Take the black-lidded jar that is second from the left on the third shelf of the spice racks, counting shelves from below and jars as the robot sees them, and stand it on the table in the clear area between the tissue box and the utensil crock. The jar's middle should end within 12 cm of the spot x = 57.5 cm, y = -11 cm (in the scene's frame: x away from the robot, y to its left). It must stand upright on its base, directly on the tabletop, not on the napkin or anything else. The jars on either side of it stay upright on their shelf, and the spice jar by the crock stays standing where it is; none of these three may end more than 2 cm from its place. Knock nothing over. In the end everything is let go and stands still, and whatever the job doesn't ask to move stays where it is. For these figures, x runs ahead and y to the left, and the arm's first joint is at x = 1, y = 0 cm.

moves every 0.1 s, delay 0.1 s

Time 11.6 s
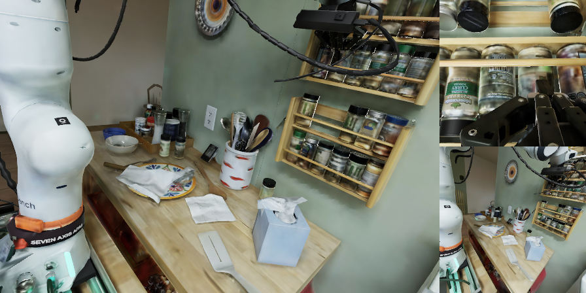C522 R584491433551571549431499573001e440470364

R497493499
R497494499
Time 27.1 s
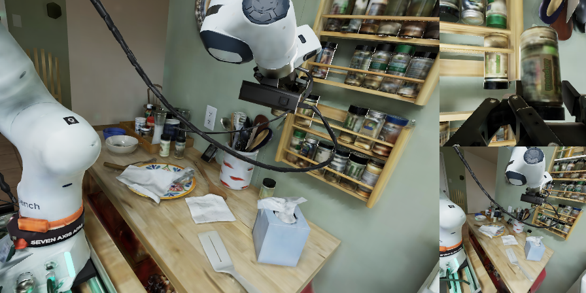C522 R549522426541545579412499547048e417474333

R485534509497503500490
R486536509496504500490
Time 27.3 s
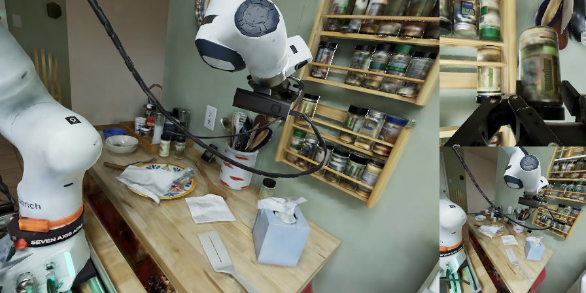C522 R547527429541546579412499547048e418474333

R485542511495504501490
R488534509496504500490
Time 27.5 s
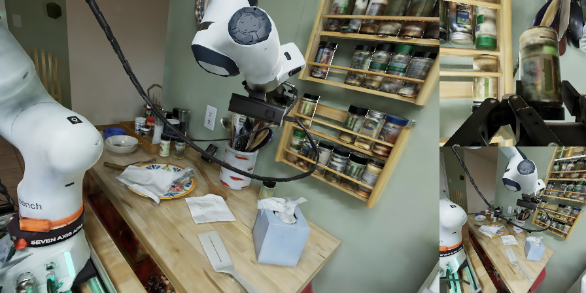C522 R545532430541548578412498548048e419473333

R489537509495504500490
R491539508495504500490
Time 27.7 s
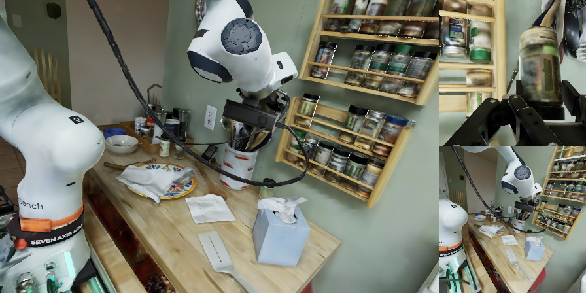C522 R543537432542549576413498549048e421473333

R490545509494504501490
R493537505495503501490
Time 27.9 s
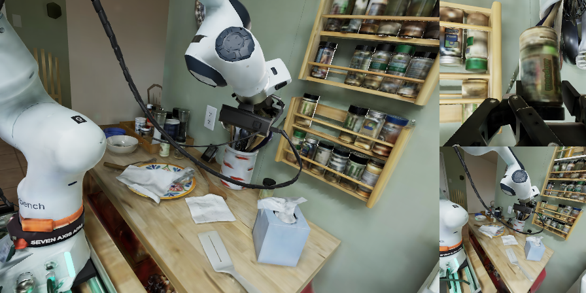C522 R542542434542551575413498550048e423473334

R494539504494503501490
R496541503494503500490
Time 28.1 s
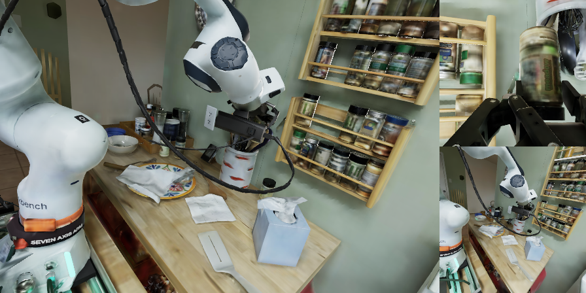C522 R541548436542553574414498550048e426472336

R496547503494503500490
R497538501495502500490
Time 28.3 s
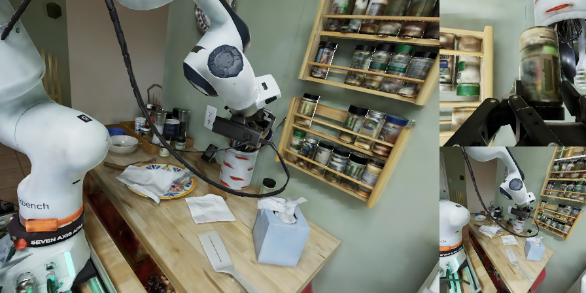C522 R540552437542554573414498551048e428472337

R500539500494502500490
R503540500494502500490
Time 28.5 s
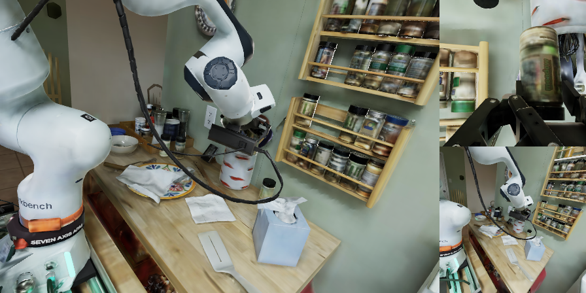C522 R538560438542555572414498551048e432471339

R503546501494502501490
R503538501494501501490
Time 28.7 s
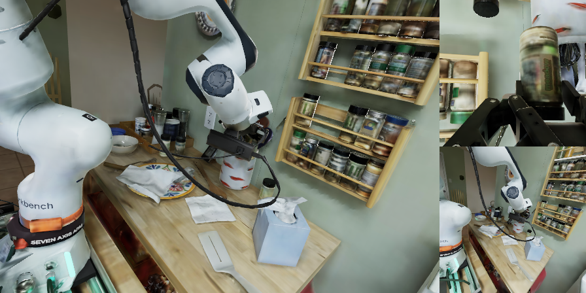C522 R538565438542556571415498552048e434471343

R503542501494500501490
R503544501494500501490
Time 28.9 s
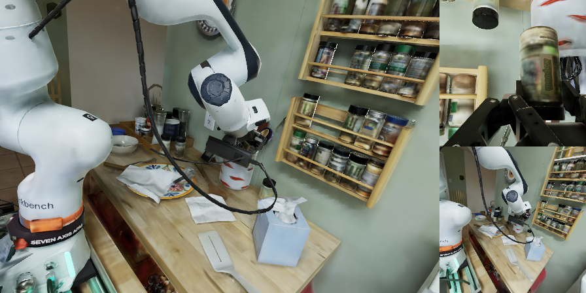C522 R538569439542558570415498552048e435470347

R502550500495500501490
R503542498495500501490
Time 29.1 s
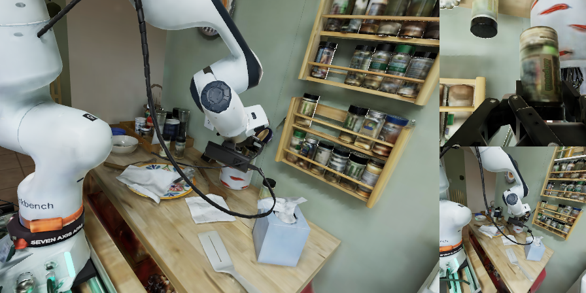C522 R538576440541559569415499552048e437470353

R503544496495500500490
R504546495496501500490
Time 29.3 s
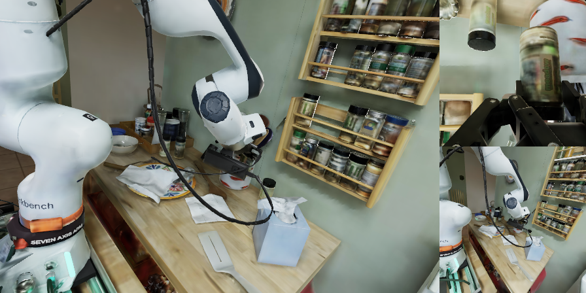C522 R538581440541560569415499552048e438470358

R503550495496501500490
R502542493496501501490
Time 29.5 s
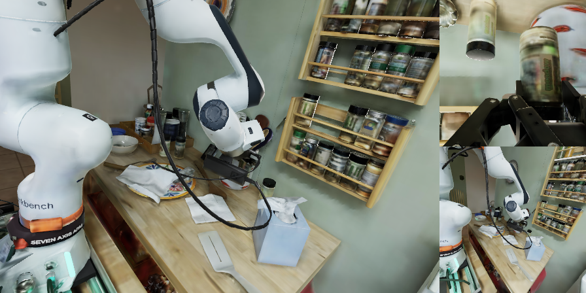C522 R538587441541560569414499552048e440470365

R502541493496500501490
R502538493496500501490
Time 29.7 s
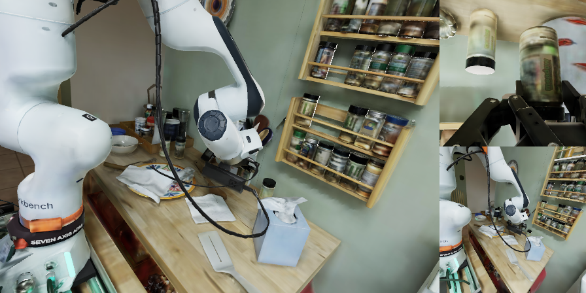C522 R538594441541561568414499552048e442471371

R501536493497501500490
R500533492497501500490
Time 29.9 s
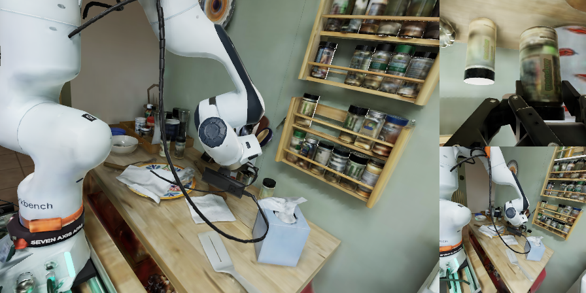C522 R539597441540561568414499551048e443472375

R500529492
R499524492
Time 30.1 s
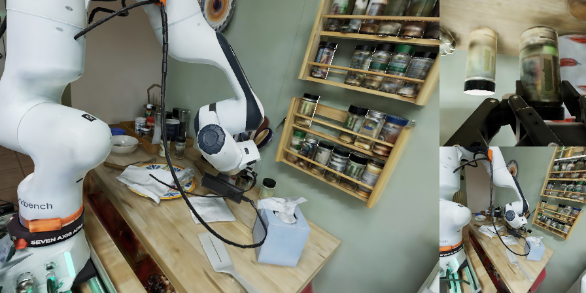C522 R539602441541561568414500552048e445473379

R499518493
R498515493
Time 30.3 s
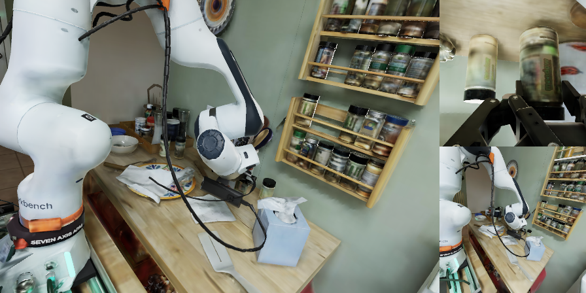C522 R539606441541562567414500552048e446475384

R497513493
R497513493
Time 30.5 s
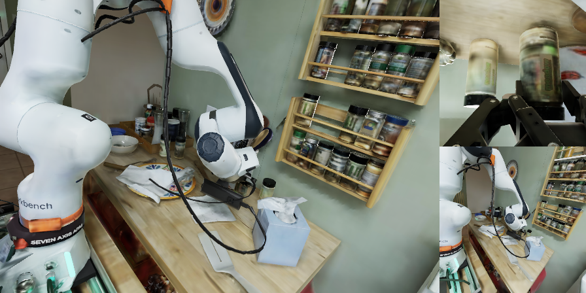C522 R540607441541562567414500552048e447476386

R496514493
R496513493
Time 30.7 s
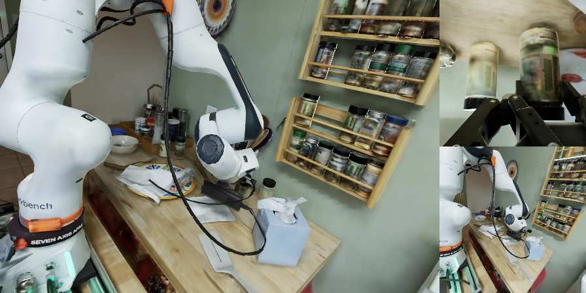C522 R540608441541562567414500552048e447476387

R496511493
R496508493
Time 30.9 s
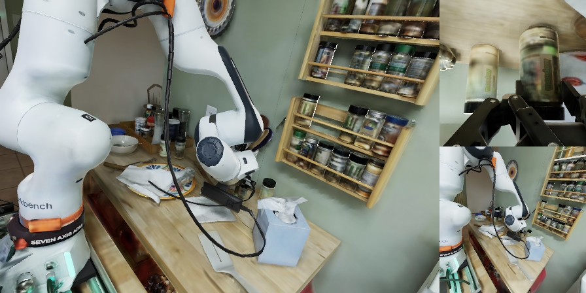C522 R540610441541561567414501552048e447477388

R496505494
R495504494
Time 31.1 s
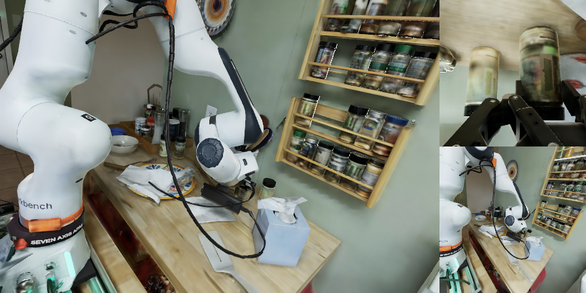C522 R540611441541562567414501552048e448477389

R495503494
R495503494
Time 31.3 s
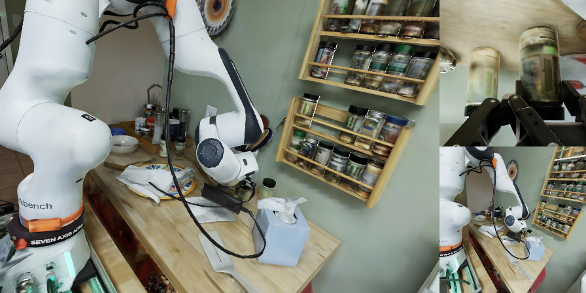C522 R540611441541562567414501552048e448477389

R494503494
R495502496
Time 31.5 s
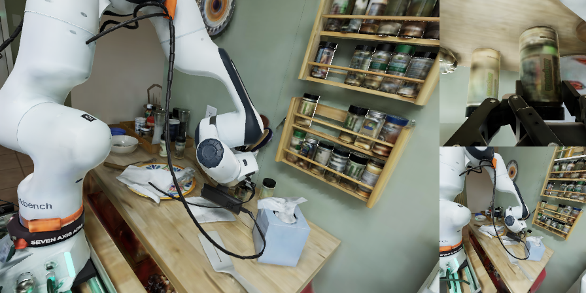C522 R540611440541562567415501552048e448477389

R496501497
R496500498
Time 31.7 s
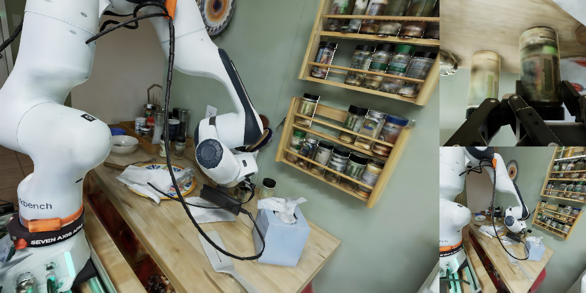C522 R540611440541562567415501552048e448477389

R496500498
R496500498
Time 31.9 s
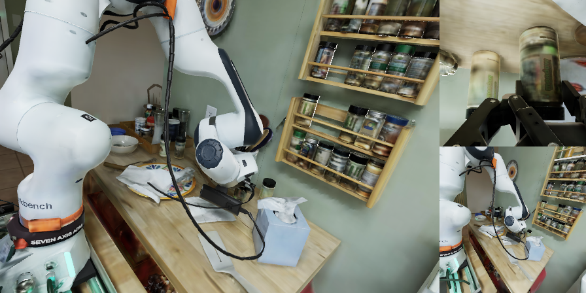C522 R540611440541562566415501552048e448477389

R497500498
R498500499
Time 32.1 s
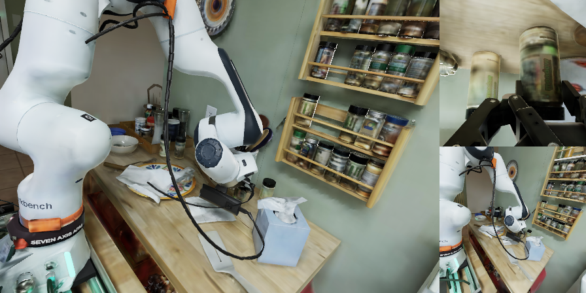C522 R539611439541563566415501552048e448477389

hold
hold
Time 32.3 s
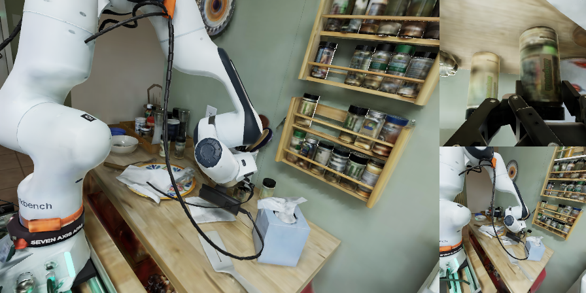C522 R539611439541563566415501552048e448477388

hold
hold
R500500500500500500514
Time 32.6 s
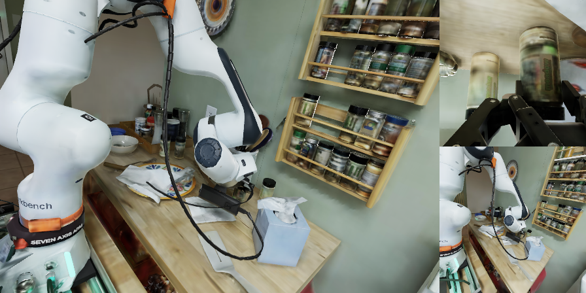C522 R539611439541563566415501552048e448477388

R500500500500500500511
R500500500500500500511
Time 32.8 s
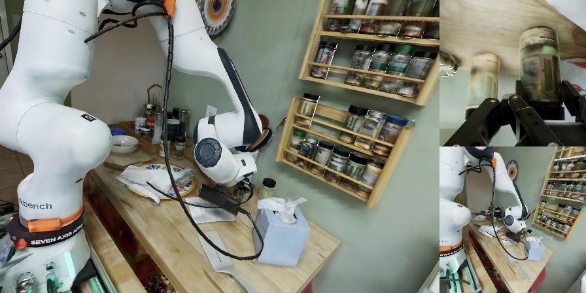C522 R539612439541563566415501552050e448477388

R500500501500500500506
hold
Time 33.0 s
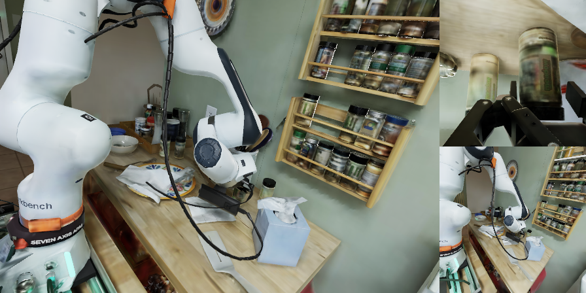C522 R538612439541563566415501552059e448477388

R502499501
R502499501
R502499501
R502499501
R502499501
R502499501
R498493494
R494488488
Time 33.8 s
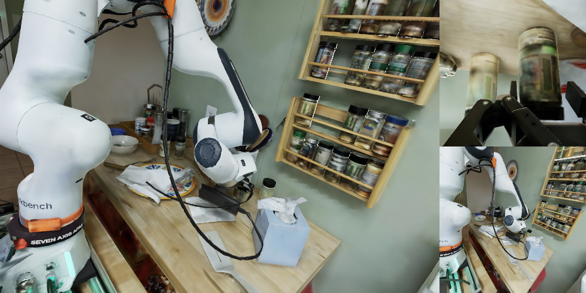C522 R538612439541563566415501552059e447477388

R489472481
R484459476
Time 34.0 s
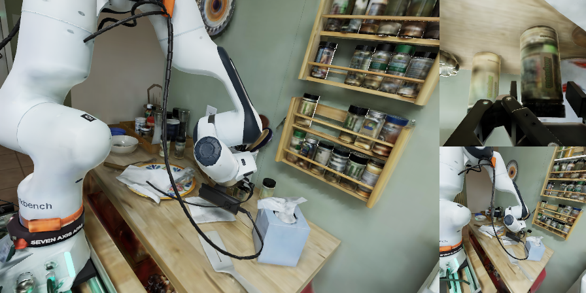C522 R539611438542564565415501553059e447476386

R483440478
R483427483503498500500
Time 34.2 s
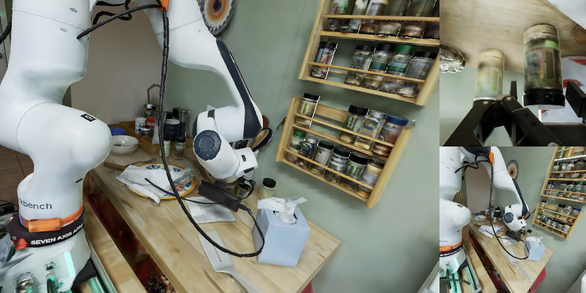C522 R538606435542565563415503553059e445474379

R485441490505499501500
R486462496505499502500
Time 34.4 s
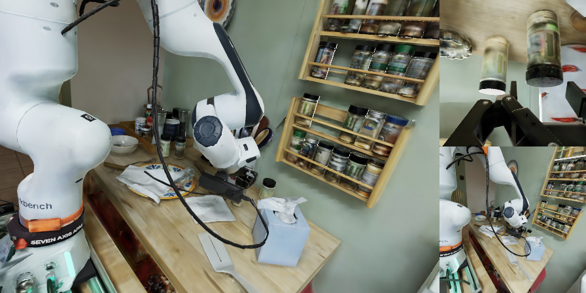C522 R538596432543565563415504553059e442471368

R486485499504499503500
R487501500501499503500
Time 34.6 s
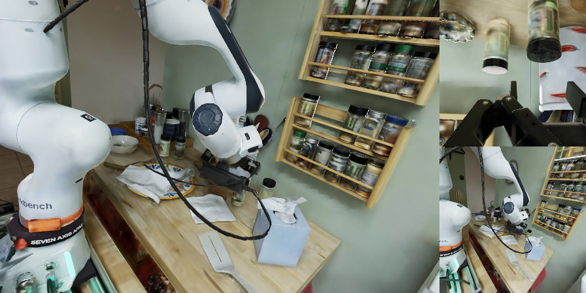C522 R537588431543562565415503553059e439470359

R490507500500499503500
R492508501499499503500
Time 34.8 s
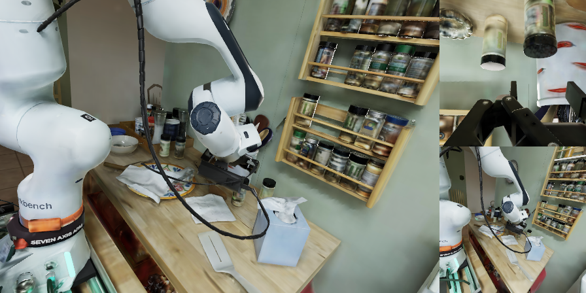C522 R536588431543562566415502553059e438470356

R495506501
R498504501
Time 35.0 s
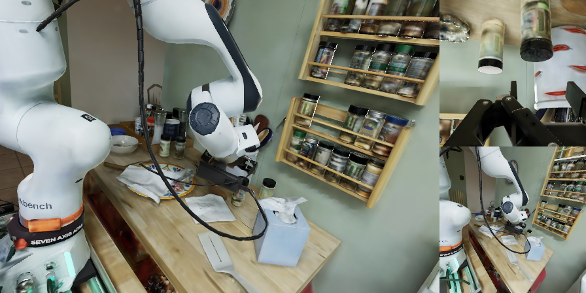C522 R534589431542562566415501553059e438470356

R500502501
R501502501
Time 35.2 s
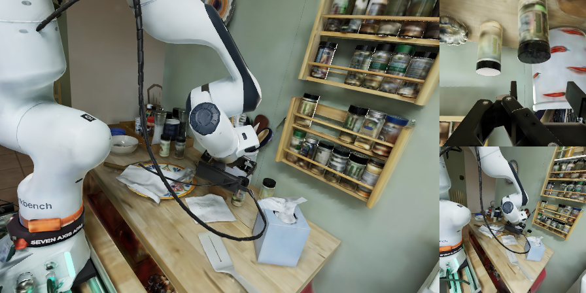C522 R534589431541563566415501552059e438470356

R501502501
hold
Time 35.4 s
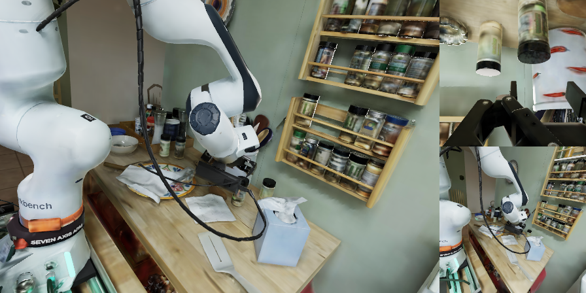C522 R534589431541563566415501553059e438470356

hold
hold
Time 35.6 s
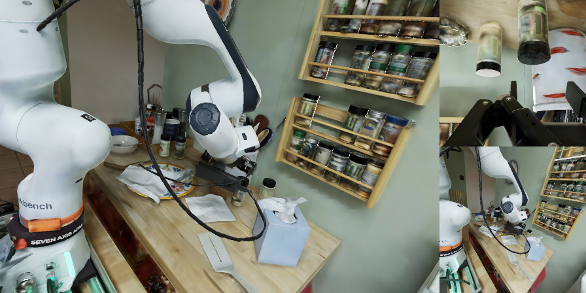C522 R534589431541563566415501553059e438470356

hold
R502499501
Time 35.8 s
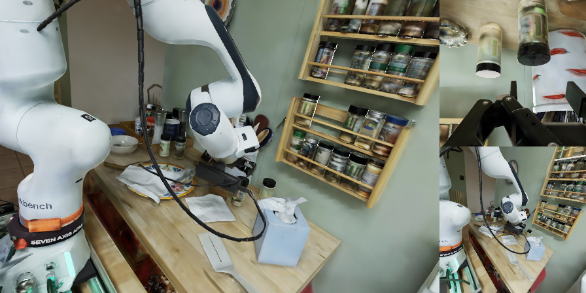C522 R534590431541563566415501552059e438470357

R502498501
R502498501
R502498501
hold
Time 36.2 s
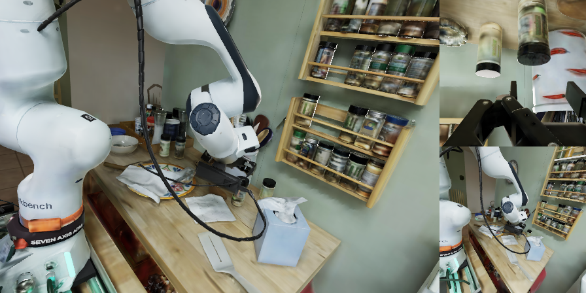C522 R534590431541563566415501552059e438470357

hold
hold
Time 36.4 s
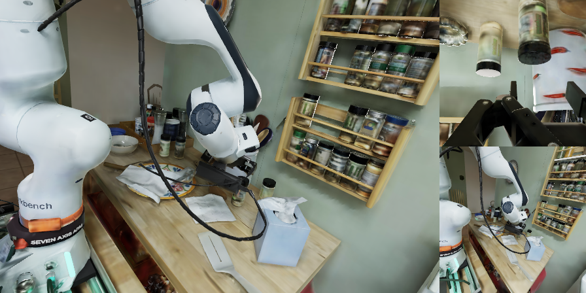C522 R534589431541563566415501552059e438470357

hold
hold
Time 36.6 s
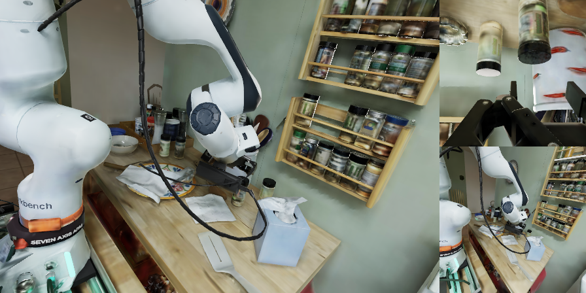C522 R534589431541563566415501552059e438470357

hold
hold
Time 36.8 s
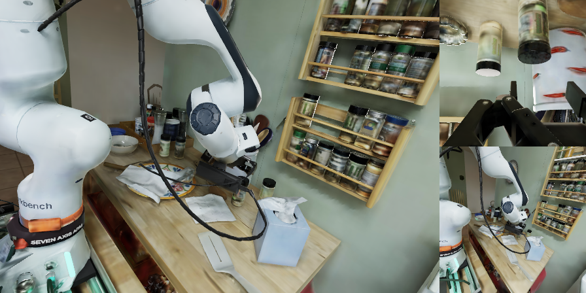C522 R534589432541563566415501552059e438470357

hold
hold
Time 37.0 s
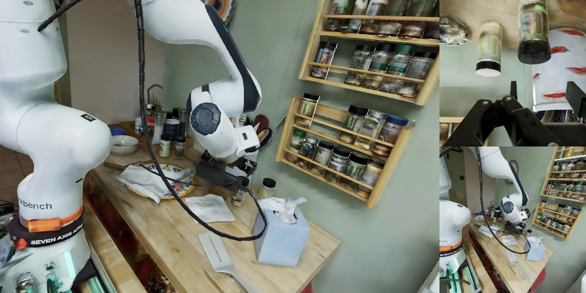C522 R534589432541563566415501552059e438470357

hold
hold
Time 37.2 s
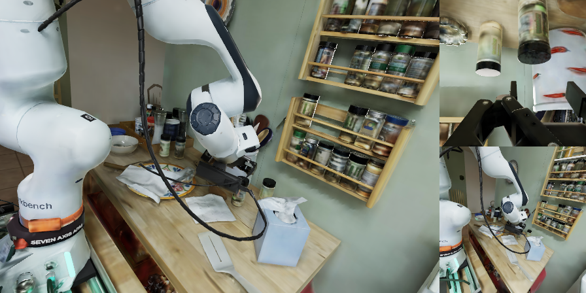C522 R534589432541563566415501552059e438470357

hold
hold
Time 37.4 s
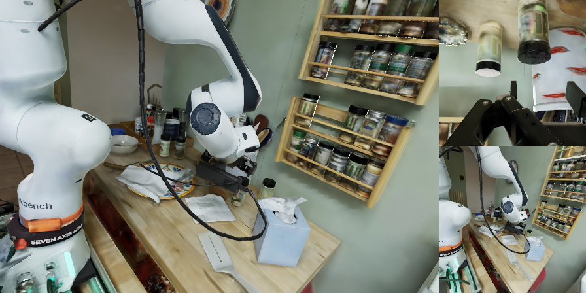C522 R534589432541563566415501552059e438470357

done
